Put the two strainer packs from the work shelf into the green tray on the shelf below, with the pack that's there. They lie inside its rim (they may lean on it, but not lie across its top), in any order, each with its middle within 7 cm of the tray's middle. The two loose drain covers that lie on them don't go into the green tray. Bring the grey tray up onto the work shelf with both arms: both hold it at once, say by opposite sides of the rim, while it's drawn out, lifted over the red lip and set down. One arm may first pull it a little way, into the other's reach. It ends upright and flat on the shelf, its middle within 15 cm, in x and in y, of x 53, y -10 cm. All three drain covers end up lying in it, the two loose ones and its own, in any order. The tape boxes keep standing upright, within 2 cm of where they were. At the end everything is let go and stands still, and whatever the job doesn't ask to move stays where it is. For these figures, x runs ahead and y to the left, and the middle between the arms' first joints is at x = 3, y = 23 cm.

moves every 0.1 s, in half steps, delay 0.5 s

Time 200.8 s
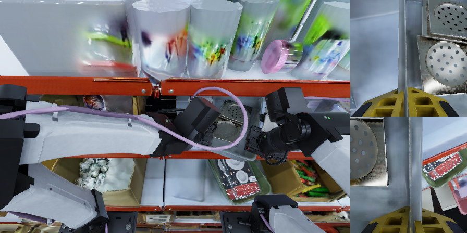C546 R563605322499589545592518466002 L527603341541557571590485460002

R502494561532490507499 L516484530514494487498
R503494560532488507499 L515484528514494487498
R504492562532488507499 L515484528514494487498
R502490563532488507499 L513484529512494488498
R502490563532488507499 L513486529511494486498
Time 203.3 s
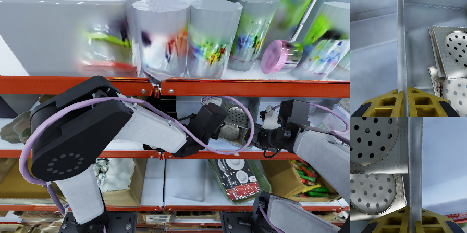C546 R571618342487577563592533479002 L535609357533541585593501463002

R510510522490504502499 L511536524473502484498
R508502518488504499499 L510530522472502482498
R507502510487506500499 L509532516469502481498
R506502504484506499499 L509534511467502482498
R505502502484508499499 L510534507467502482498
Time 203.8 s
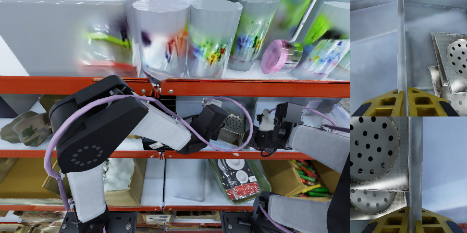C546 R572626344484581556591535476002 L536616360532548582593502462002

R503502503484508499499 L510532507465504481498
R502502504487508500499 L510530507467504480498
R502504504487508500499 L511530506468504479498
R501506513496506500499 L511528510475500479498
R500506520 L508526514479496479498
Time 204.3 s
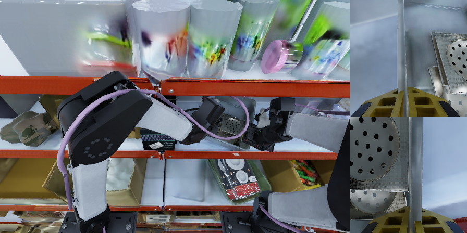C546 R573628344487589544590529468002 L537621362536559573591494460002

R500510515503502503499 L507528510483496482498
R500514509502500504499 L504530505482494484498
R499512507 L503524503484494485498
R499510507504498505499 L503522503484492485498
R497510508504498505517 L503522503484492485516
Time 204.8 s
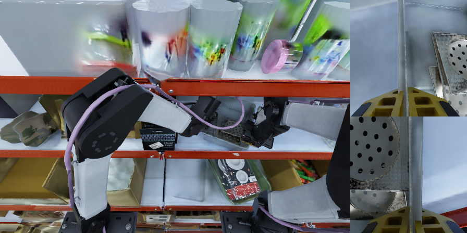C546 R572628344491593534589523461002 L537624364540566564589487457002

R499510507504498505517 L503522503485492487516
R497510508504498505513 L506518504486492484513
R486512502502496510500 L521506502493494479500
R484514499501496511500 L521506502493496481500
R482514495499494512500 L520504500495496485500
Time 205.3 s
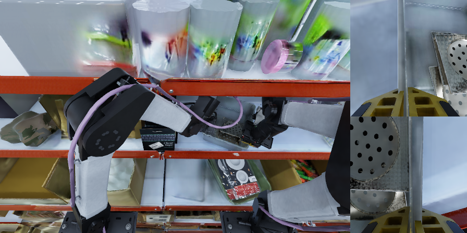C546 R572628344492594533589522460004 L537626365541567562589486457004

R482514490498494510519 L517502499497498488518
R482512490497494508519 L512500497497498493518
R486506493498496505510 L512494497499500494510
R492502497 L512488497501502493500
R497500499 L511488499
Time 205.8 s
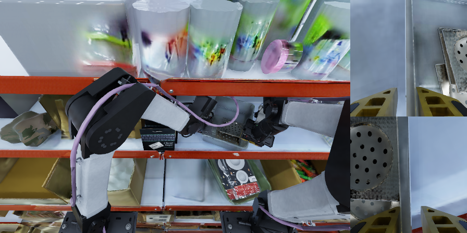C546 R575628346495593536589520459018 L535628365540569560590482460018

R499502498 L509486500
R509484520515504493506 L508466514512496492506
R521466541529510487506 L509448524521490488506
R527458549544514480500 L506438532528484485500
R530450550553518476500 L504432538536478483500
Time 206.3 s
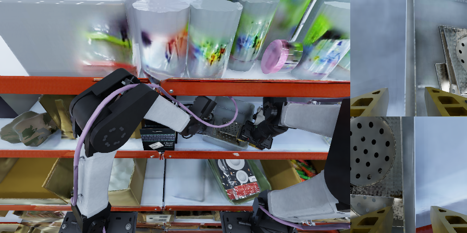C546 R573629345491593535589524461036 L536630365541570559590479462035

R529448539556522474500 L501426537542474481500
R528442533558524473500 L500418533545470479500
R525444515555524475500 L494410529550466479500
R521448502550522475500 L489404525553462480500
R515446489541516479500 L486398513553460480500
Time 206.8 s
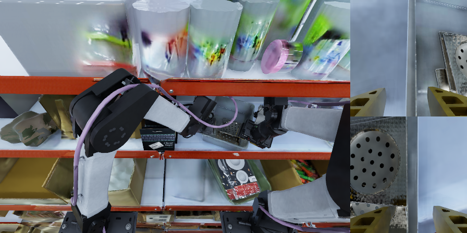C546 R574628348495589545589524462041 L536629367540567563591479464040

R511442482536512482500 L486394502551460481500
R505442473527504487500 L487406475541464483500
R500452461519496493500 L487418453533470485500
R514462449512498497500 L492424429524480485500
R529470443508500498500 L495420417519488485500
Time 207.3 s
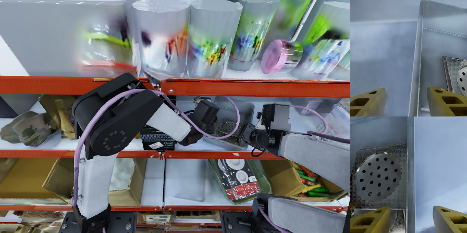C546 R575624347510573567590522462041 L535623369532550580595482473040

R539474451508508498500 L500418428517494484500
R537476461507510497500 L503424439514496483500
R519486478504506498500 L497442469511494486500
R506496489 L492458488508492490500
R500498496 L487464501507492492500
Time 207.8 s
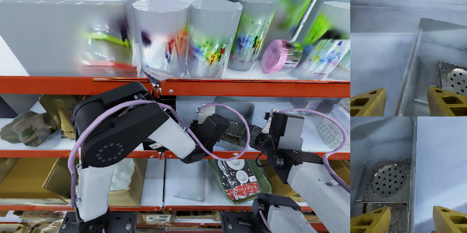C546 R577612341514559580591524466041 L535618359523537590597485481040

R500494500 L490464502507492492500
R503492501 L490464502506494493500
R503490501 L490464502506494493500
R503490501 L494468501506496493500
R503492501 L496476500504496494500
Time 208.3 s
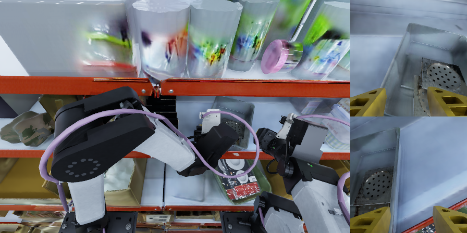C546 R583609335520555581589524462041 L537612349526532591596481479040

R503494501 L497490499
R503494501
R503494501
R503496501
R501496502
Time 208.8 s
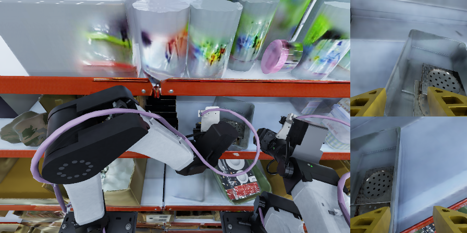C546 R582609335520555581589524462041 L536609350524530592596480481040

R501496502
R500496500
R501496502
R501496502
hold
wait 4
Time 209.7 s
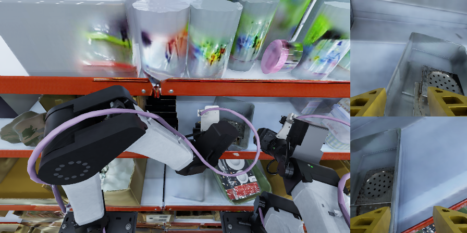C546 R582608335520554582589524462041 L536608350524529593596479482040

hold
hold
hold
hold
hold
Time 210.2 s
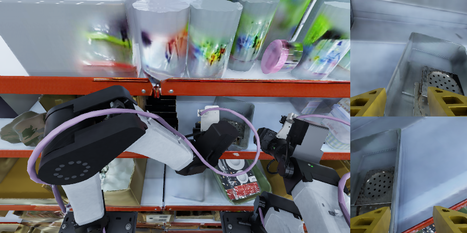C546 R582608335520554582589524462041 L536608350524529593596479482041

done
